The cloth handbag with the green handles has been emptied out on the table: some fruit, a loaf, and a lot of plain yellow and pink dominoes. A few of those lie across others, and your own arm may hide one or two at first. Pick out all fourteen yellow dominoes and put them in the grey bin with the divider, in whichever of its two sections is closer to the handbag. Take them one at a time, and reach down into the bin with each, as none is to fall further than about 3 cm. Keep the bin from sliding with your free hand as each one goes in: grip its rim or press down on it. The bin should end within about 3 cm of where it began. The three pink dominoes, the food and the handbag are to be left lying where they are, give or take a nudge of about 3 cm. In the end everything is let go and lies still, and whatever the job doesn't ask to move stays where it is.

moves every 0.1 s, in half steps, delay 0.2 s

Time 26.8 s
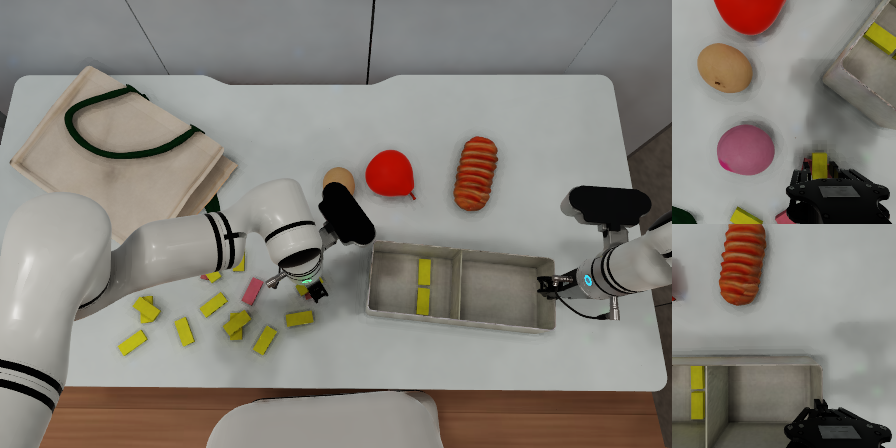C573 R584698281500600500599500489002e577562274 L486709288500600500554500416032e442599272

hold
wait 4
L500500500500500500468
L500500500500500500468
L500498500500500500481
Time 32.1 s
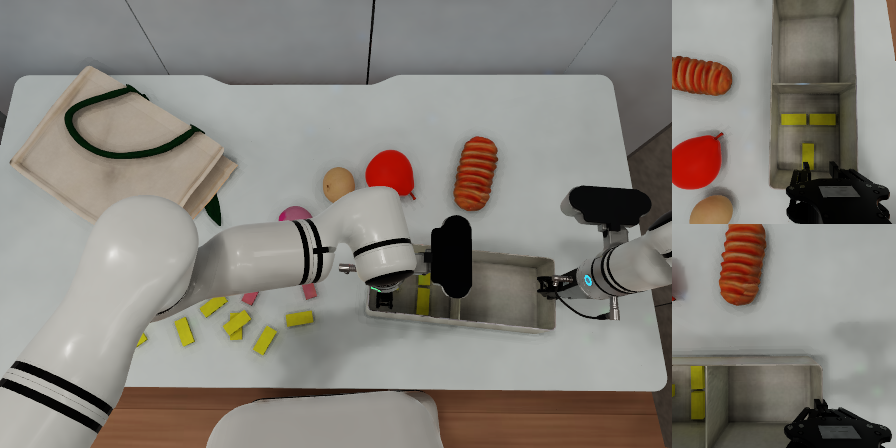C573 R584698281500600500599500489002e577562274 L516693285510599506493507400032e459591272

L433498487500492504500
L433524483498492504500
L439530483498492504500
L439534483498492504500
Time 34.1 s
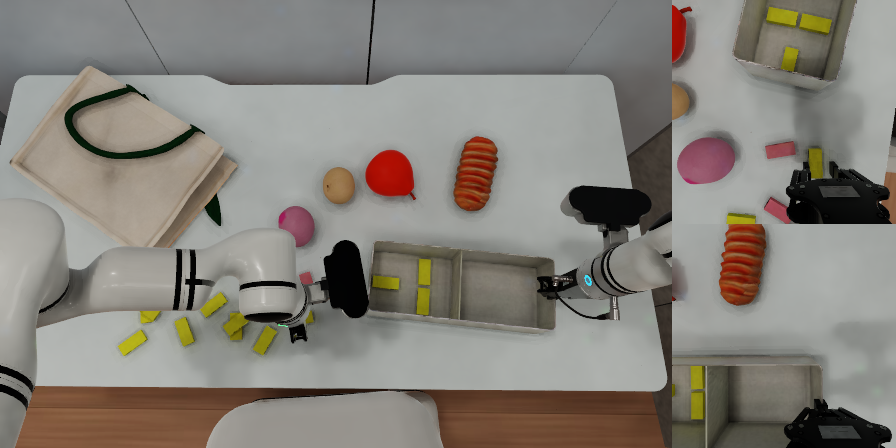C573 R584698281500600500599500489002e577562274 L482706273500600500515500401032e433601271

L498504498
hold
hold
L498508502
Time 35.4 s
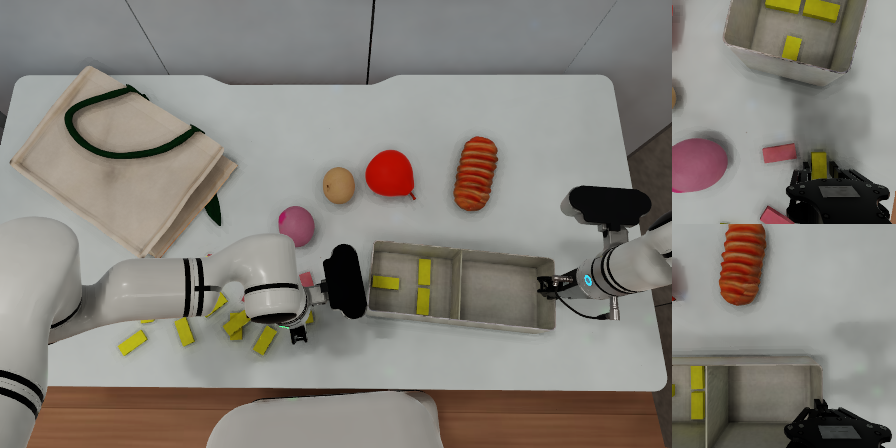C573 R584698281500600500599500489002e577562274 L482711273500600500516500401032e433605268

hold
L500500500500498502468
L500500500500498500468
L502498500500500500481
L500498500500500500482
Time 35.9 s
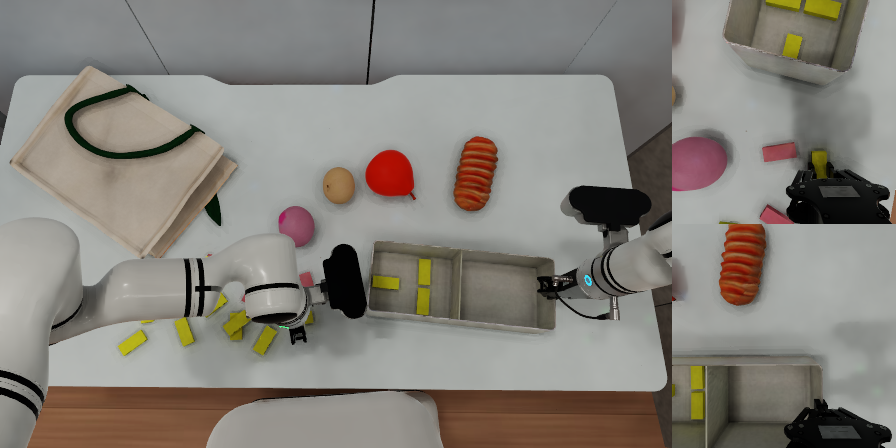C573 R584698281500600500599500489002e577562274 L481711273500600500516500401019e433606268

L504482502500500500482
L508464505
L531448516500492498490
L550442524502484496490
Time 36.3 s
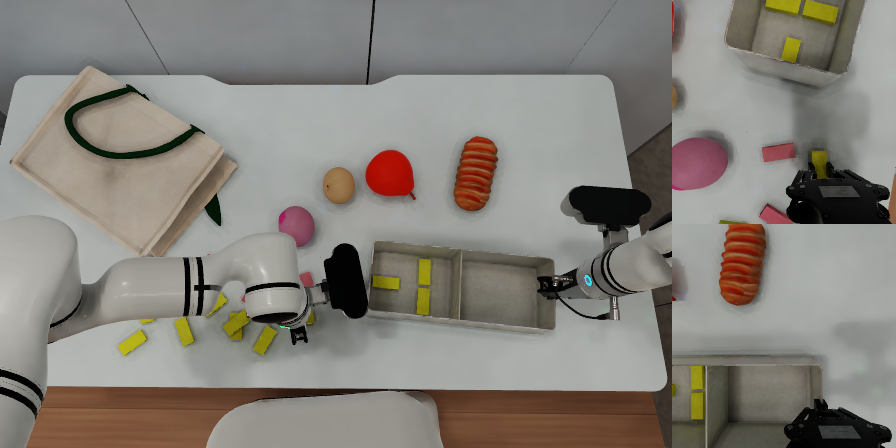C573 R584698281500600500599500489002e577562274 L482709273500600500516500401019e434605269

L562444527502474494490e530490506
L562450525501466492490e530496502
L560456523501464490490
L562456523501466490490
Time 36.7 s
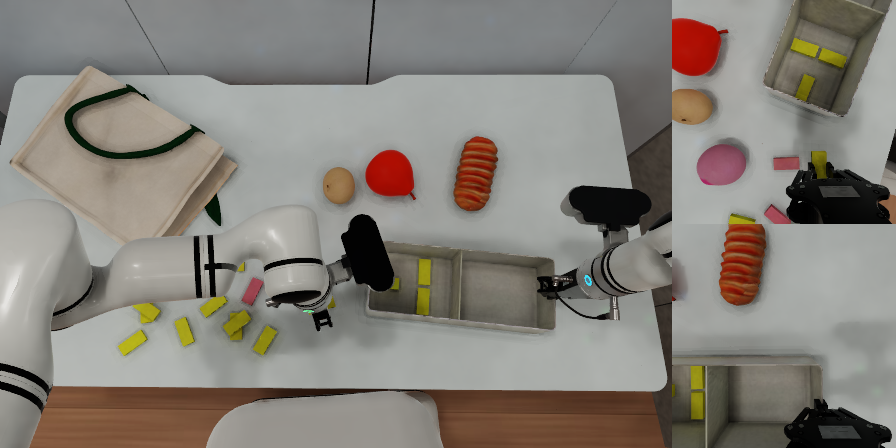C573 R584698281500600500599500489002e577562274 L492697278504600501531500405019e438601271

L555464518501466490490
L549474516501464492490
L545484516501464492490
L549486516501464490490
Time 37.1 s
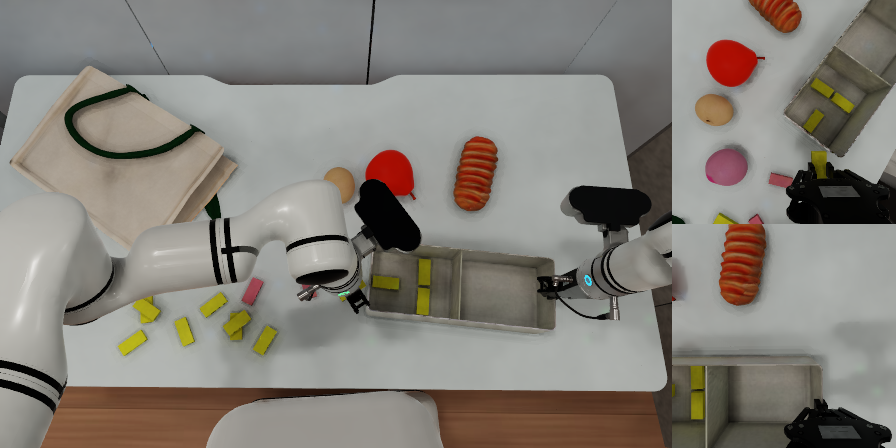C573 R584698281500600500599500489002e577562274 L504689283511599503556497417019e443599272

L551496516501466490490
L551504516503466490490
L549518512501464490490
L545526510501464490490
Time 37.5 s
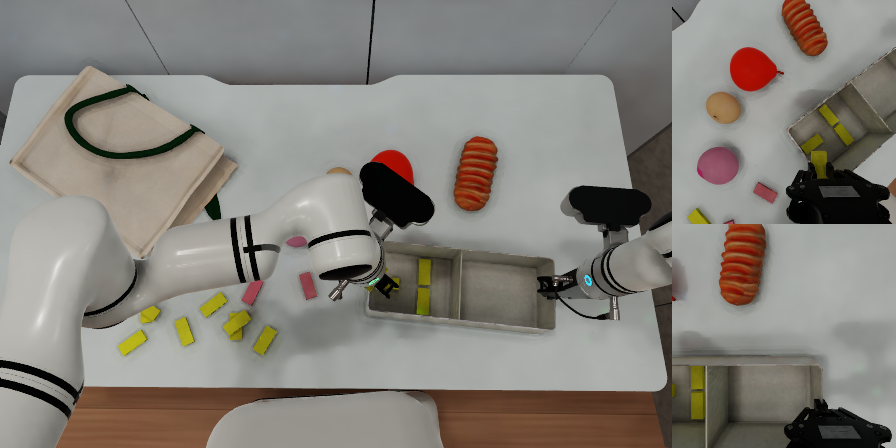C573 R584698281500600500599500489002e577562274 L515687287517598509578492438019e449601270

L539534509501464490490
L540536507501466490490e527510488
L530538506501466490490e523508490
L528532506501466490490
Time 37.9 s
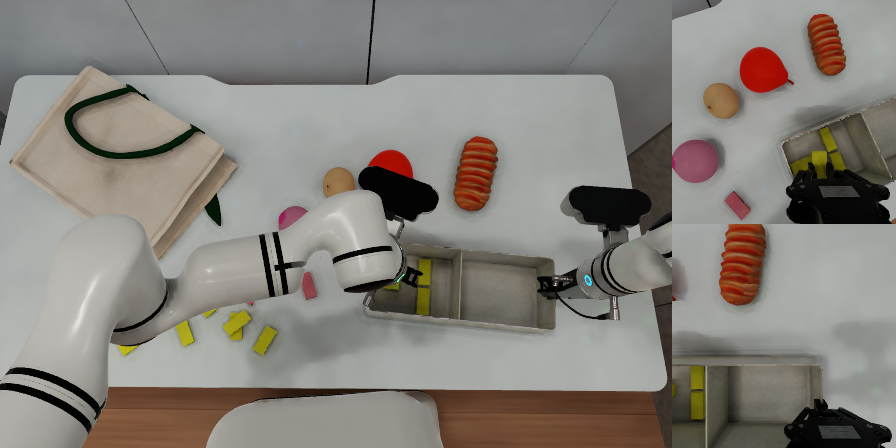C573 R584698281500600500599500489002e577562274 L523694290520597515592486462019e454604267

L521534508501468492490
L518536503501472492490
L510524499500484496490
L506520496e512492501
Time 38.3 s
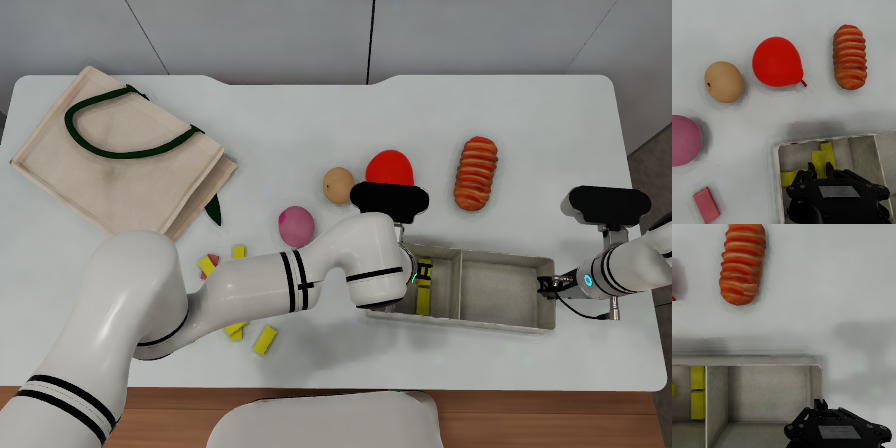C573 R584698281500600500599500489002e577562274 L527699293523595520597481482019e458606265

L506518502e514486503
L508512507
L506514502
L506516496
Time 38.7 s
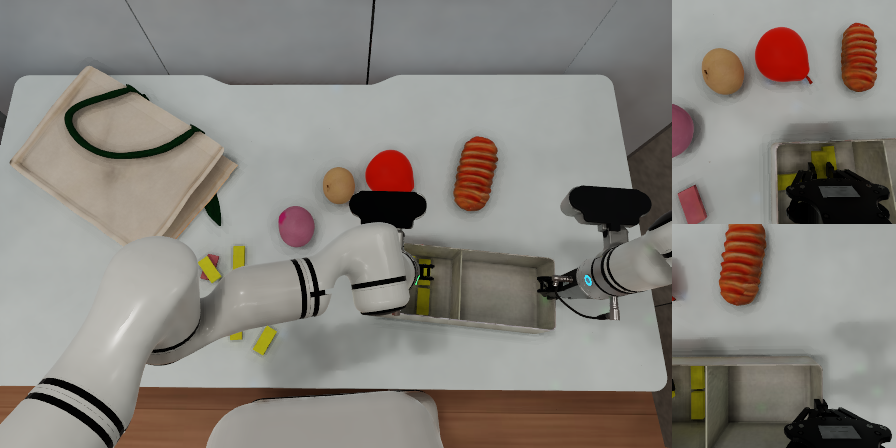C573 R584698281500600500599500489002e577562274 L528703293523595521597480487019e460607264

L504514498
L504512500e510490503
L506514500e512488503
L506506502
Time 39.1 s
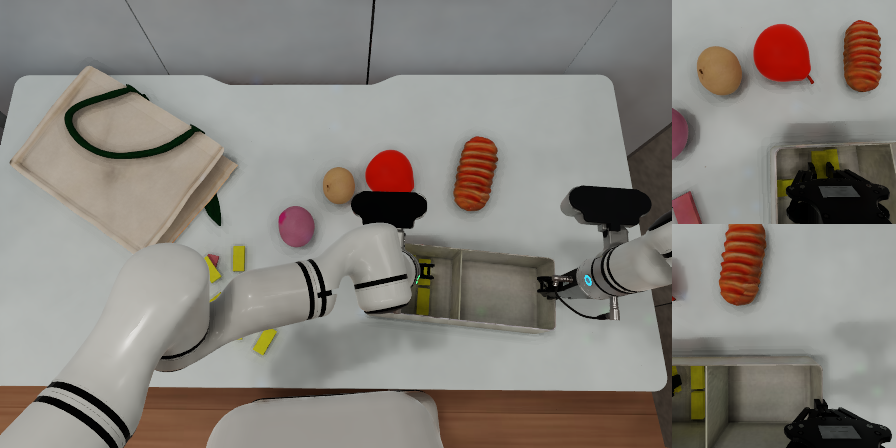C573 R584698281500600500599500489002e577562274 L529707293522595521597480487019e462607263

hold
L502500496
hold
hold
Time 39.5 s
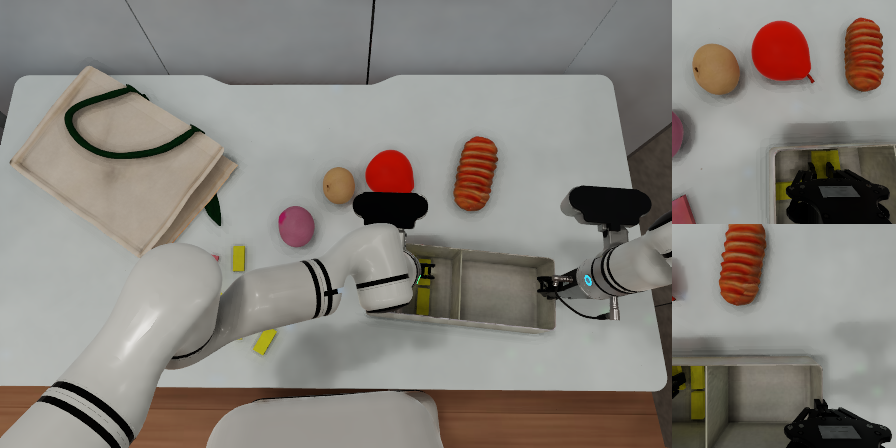C573 R584698281500600500599500489002e577562274 L529707294523595521597480487019e464606263

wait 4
L500500500500500498514
L498500500500500498514
L496498504502498500512
L496496504
L496480496500502500500
L491466493e486466527
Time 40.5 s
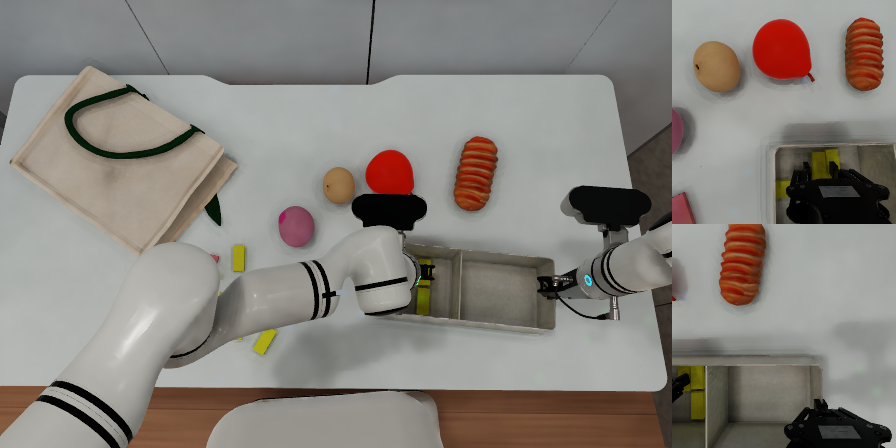C573 R584698281500600500599500489002e577562274 L529707293523595521597479487032e463605263

L481440492500504504500e477448540
L477416490498508506500
L459424485498508506500
L439440479498506506500
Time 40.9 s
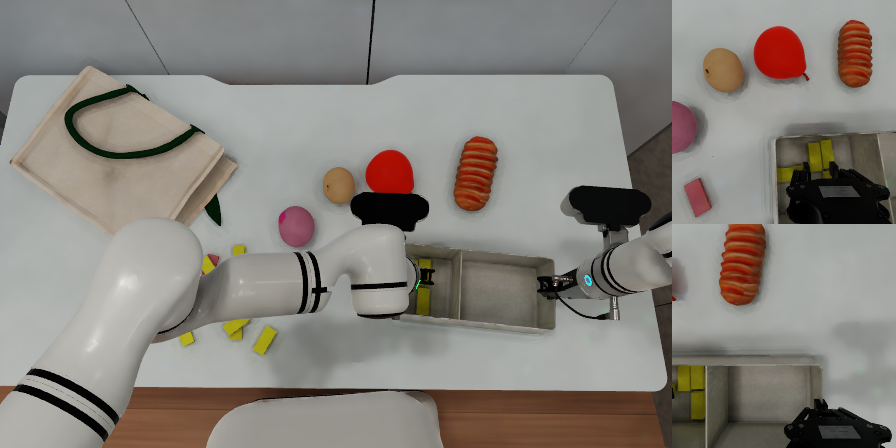C573 R584698281500600500599500489002e577562274 L527699290522596519597481484032e460599268

L430468476498506506500
L427488478498506506500
L428504476498506506500
L430510476498506506500
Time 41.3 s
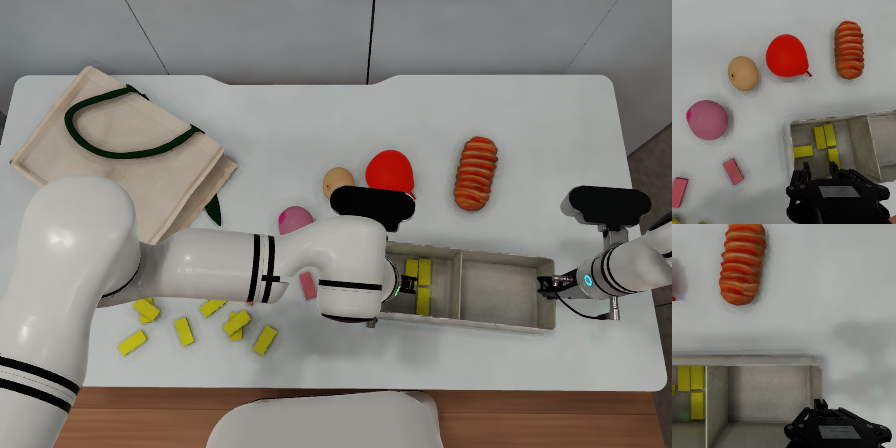C573 R584698281500600500599500489002e577562274 L517688284519597515596484478032e450592274

L432514477497506508500
L432516477496506506500
L434520475496508506500e446518494
L432524477496506506500e447524490
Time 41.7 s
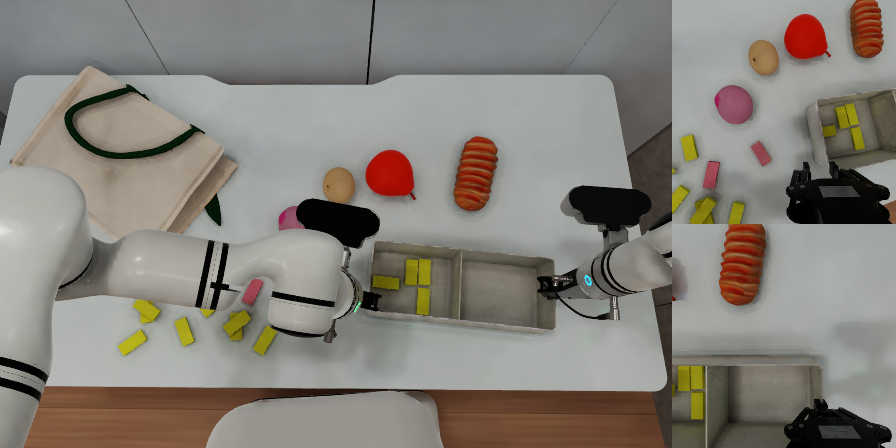C573 R584698281500600500599500489002e577562274 L502691278515598512595489472032e439592275

L434526473496506506500
L432526473496506506500
L436524473496506506500
L436524475498506506500e448526478
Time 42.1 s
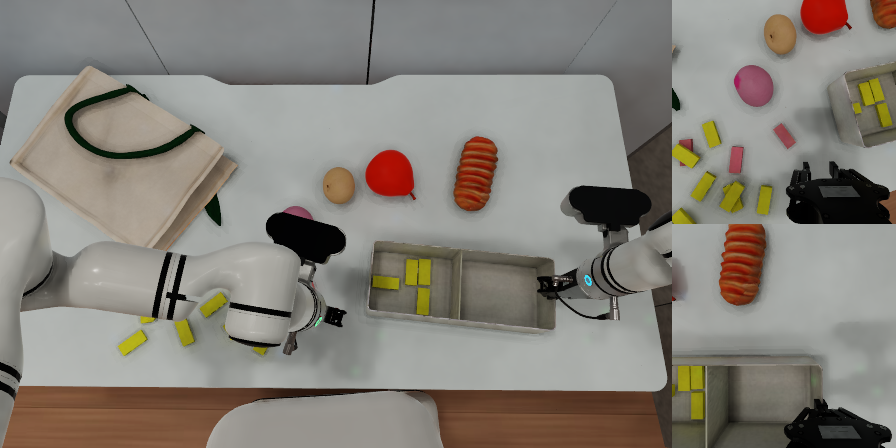C573 R584698281500600500599500489002e577562274 L490695274512599509594492467032e431595273

L440524475498508506500e448532474
L444524473496506506500
L465514483
L471512486498502502500
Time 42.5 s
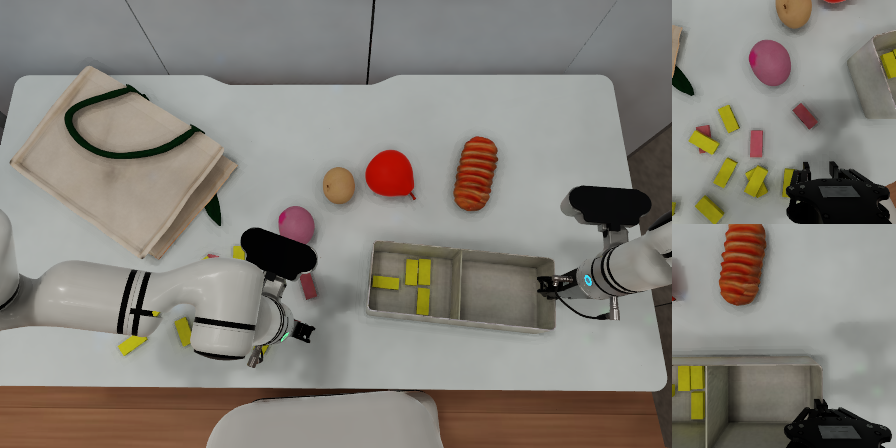C573 R584698281500600500599500489002e577562274 L478700269508600506592495461032e423598270

L471512486496506504500e476520480
L475510488496504504500e477524480
L481510488498500504500
L483510489498504504500
